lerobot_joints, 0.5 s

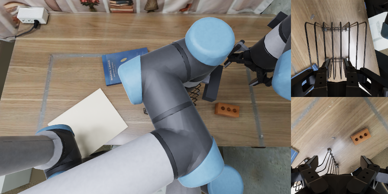R joints -213 -115 116 -90 -90 10, 333 -305 301, 0 0 -100, -69 -73 0, 85. L joints -248 -94 108 -104 -90 43, 297 -114 248, 0 0 -100, -94 34 0, 27. Camera 147 -4 756, 26 -1 -97, -4 -100 0
{"right_j1.pos": -213.1, "right_j2.pos": -115.4, "right_j3.pos": 115.9, "right_j4.pos": -90.3, "right_j5.pos": -89.8, "right_j6.pos": 10.4, "right_grip.pos": 100, "left_j1.pos": -247.6, "left_j2.pos": -94.0, "left_j3.pos": 108.4, "left_j4.pos": -104.3, "left_j5.pos": -89.9, "left_j6.pos": 42.7, "left_grip.pos": 31}

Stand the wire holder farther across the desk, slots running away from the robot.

{"right_j1.pos": -213.1, "right_j2.pos": -115.4, "right_j3.pos": 115.9, "right_j4.pos": -90.3, "right_j5.pos": -89.8, "right_j6.pos": 10.4, "right_grip.pos": 100, "left_j1.pos": -247.7, "left_j2.pos": -93.0, "left_j3.pos": 111.5, "left_j4.pos": -108.4, "left_j5.pos": -89.9, "left_j6.pos": 42.5, "left_grip.pos": 32}
